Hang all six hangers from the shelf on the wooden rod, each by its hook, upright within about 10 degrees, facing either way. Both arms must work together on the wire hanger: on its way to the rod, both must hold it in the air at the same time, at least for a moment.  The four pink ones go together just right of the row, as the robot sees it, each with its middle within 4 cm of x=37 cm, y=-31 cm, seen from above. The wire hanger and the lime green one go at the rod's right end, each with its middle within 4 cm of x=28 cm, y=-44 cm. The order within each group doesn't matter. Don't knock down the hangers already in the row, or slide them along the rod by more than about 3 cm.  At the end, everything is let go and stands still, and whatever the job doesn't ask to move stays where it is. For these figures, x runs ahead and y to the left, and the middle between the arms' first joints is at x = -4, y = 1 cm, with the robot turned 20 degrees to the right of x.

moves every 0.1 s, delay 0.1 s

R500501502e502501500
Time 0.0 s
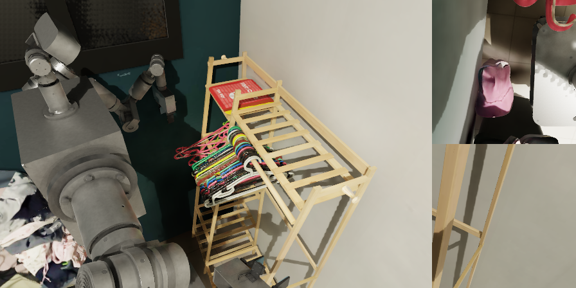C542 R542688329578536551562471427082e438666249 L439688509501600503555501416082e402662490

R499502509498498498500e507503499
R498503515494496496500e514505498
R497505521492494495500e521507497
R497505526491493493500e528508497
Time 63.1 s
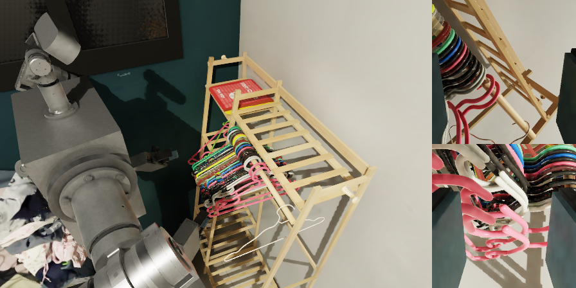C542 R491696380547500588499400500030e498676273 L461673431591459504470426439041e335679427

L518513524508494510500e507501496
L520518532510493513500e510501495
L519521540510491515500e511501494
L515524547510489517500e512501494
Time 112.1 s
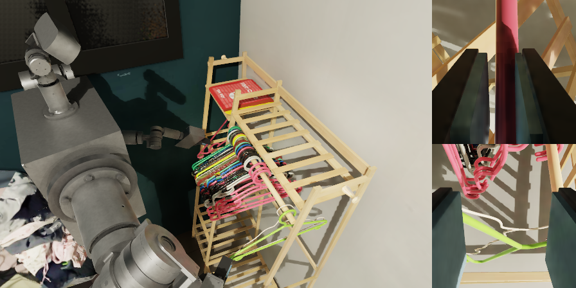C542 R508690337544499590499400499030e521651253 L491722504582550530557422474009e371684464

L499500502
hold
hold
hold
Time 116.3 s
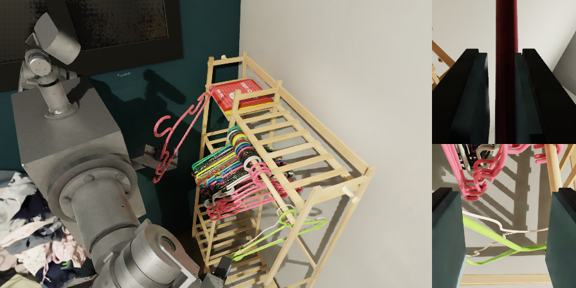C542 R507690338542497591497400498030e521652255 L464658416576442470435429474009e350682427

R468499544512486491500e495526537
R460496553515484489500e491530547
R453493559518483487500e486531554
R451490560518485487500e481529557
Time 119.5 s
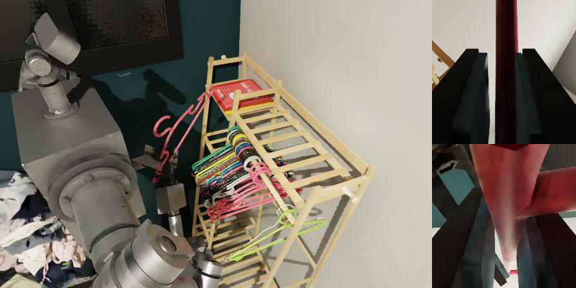C542 R456667412483435574477430433008e495672321 L464658416576442470435429474018e350682427

L500500500500500500524
L500500500500500500505
hold
hold
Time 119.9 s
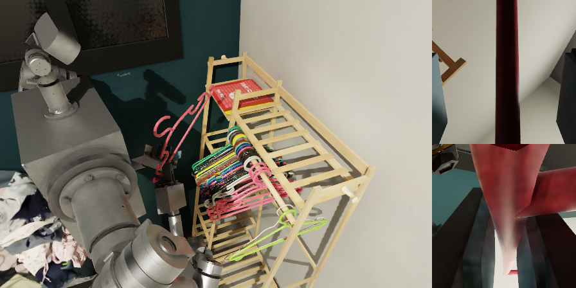C542 R456667412483435574477430433008e495673320 L464658416576442470435429474041e350682427

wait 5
R502507492499502501494e498504494
R507528470495506503494e497512475
R511553441489510506494e494519452
R511568414484514508494e491521432
R507571394479517507494e487516420
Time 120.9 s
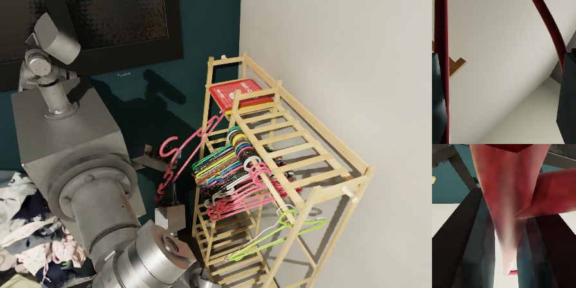C542 R460682394496442581474422443008e493677307 L464658416576442470435429474041e350682427

R502563385476517506494e485508417
R497549389476514505494e485499423
R496532407480511503494e487494439
R497517441487507502494e492494463
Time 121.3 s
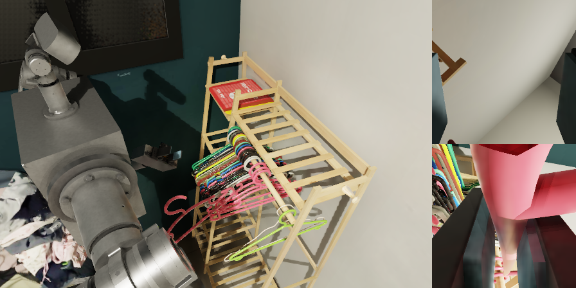C542 R460707344522475594471406482008e487680275 L464658416576442470435429474041e350682427

R497507478494502501494e497497486
R499501496
hold
hold
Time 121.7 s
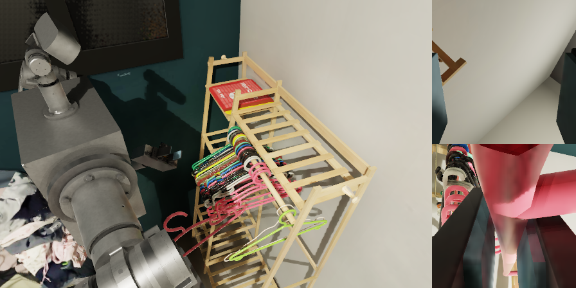C542 R460708338524480595472405487008e487679269 L464658416576442470435429474041e350682427

hold
R513506515500501499494e505501508
R549516552500505499494e518501525
R592517588501510501494e532498543
R617503602504513504494e539493552
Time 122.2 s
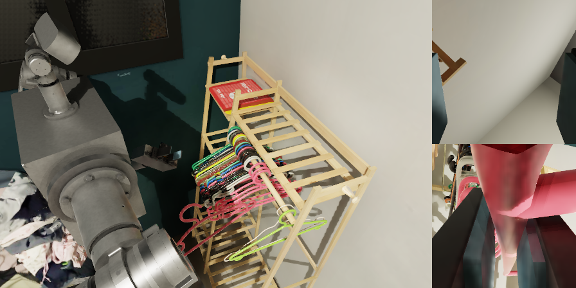C542 R474713353529481594472405490008e491679275 L464658416576442470435429474041e350682427

R613487590506513507494e536489548
R573483556505508506494e524490530
R531488523503503502494e511495512
R505497504
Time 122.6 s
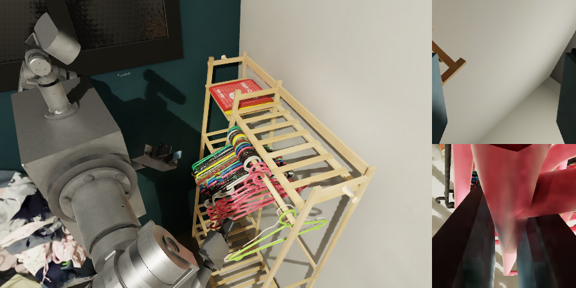C542 R513710384545478587477403487008e503676291 L464658416576442470435429474041e350682427

hold
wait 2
R504501504
R507503508
R507503508499500499494
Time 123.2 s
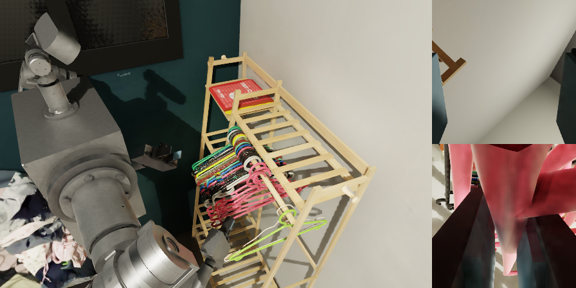C542 R514710385545479587478403487008e504675292 L464658416576442470435429474041e350682427

R507502509499500500494
R508502511499500502494
R504502508499500504494
R500502504498501506494
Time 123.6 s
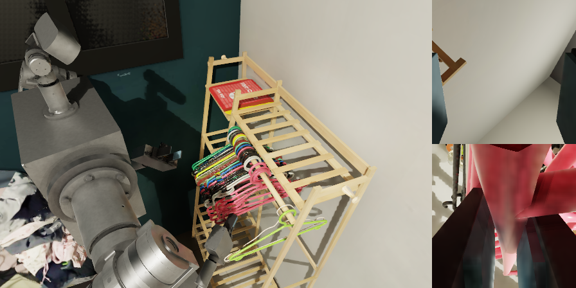C542 R517712390545482587481402490008e504675294 L464658416576442470435429474041e350682427

R495501501497500507494
R492500498497500508494
R493501497497500508494
R494501497498500508494
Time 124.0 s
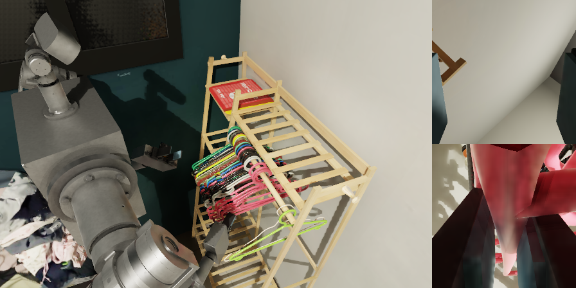C542 R514713390547491588493400494008e506674292 L464658416576442470435429474041e350682427

R495502497498500506494
R495503498498500505494
R498502499499500503524
R500500500500500501524
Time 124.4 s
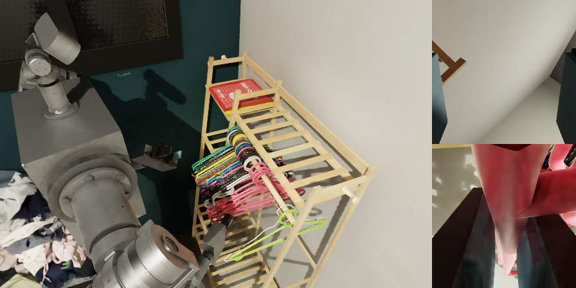C542 R513713389547496588500400496011e508673290 L464658416576442470435429474041e350682427

R500500500500500500516
hold
hold
hold
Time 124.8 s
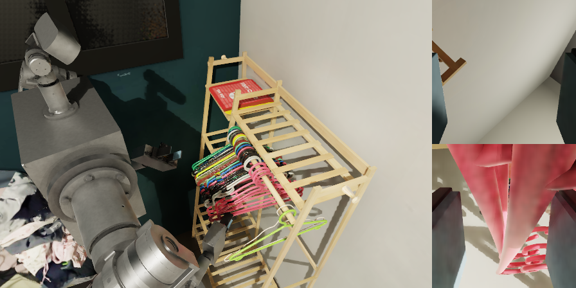C542 R513713389547496588500400496030e508673289 L464658416576442470435429474041e350682427

R498500495
R495500489
R496500490
R496500491
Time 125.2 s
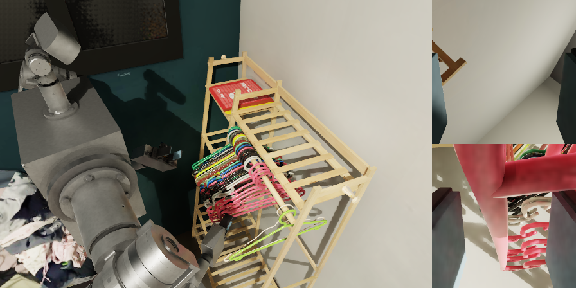C542 R512713387548496588500400496030e507673288 L464658416576442470435429474041e350682427

R495498489
R496499491
R489490489
R481480485
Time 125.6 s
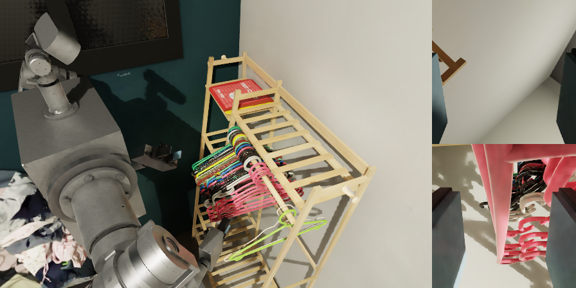C542 R509712382548496588500400496030e507673284 L464658416576442470435429474041e350682427

R475475482
R472472481
R474475485
R475478487
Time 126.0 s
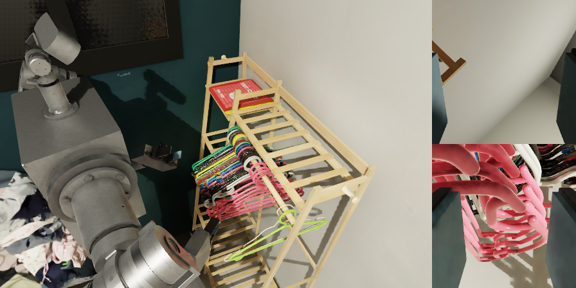C542 R498701375548496588500400496030e506673277 L464658416576442470435429474041e350682427

R487489493
R497498498
hold
hold
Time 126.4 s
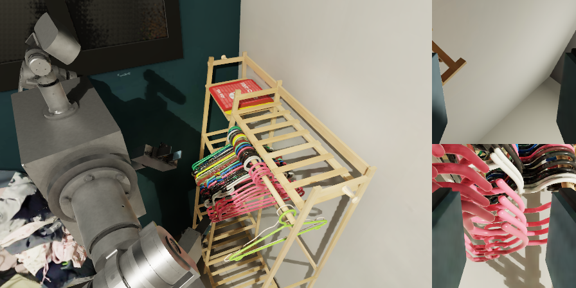C542 R493696373547497588501400496030e505673274 L464658416576442470435429474041e350682427

hold
hold
hold
hold
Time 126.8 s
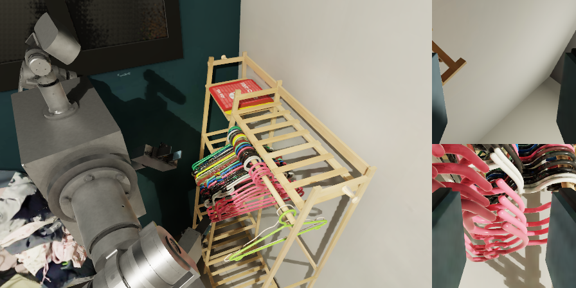C542 R493696373547497588501400496030e505673274 L464658416576442470435429474042e350682427

hold
hold
hold
hold
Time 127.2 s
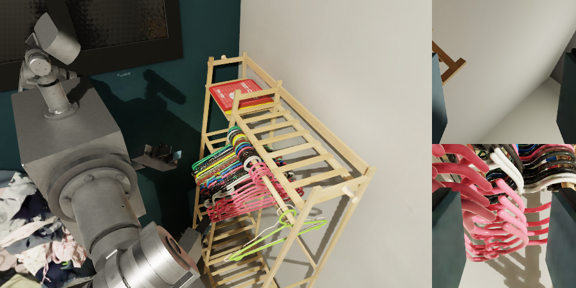C542 R493696373547497588501400496030e505673274 L464658416576442470435429474042e350682427

hold
hold
hold
hold
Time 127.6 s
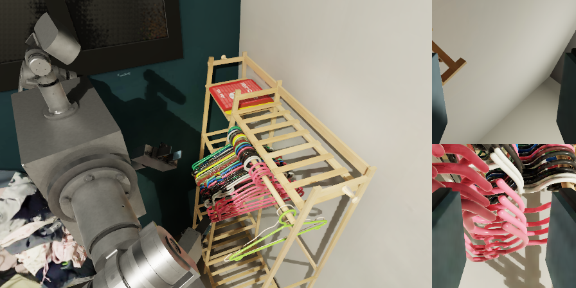C542 R493696373547497588501400496030e505673274 L464658416576442470435429474042e350682427

done
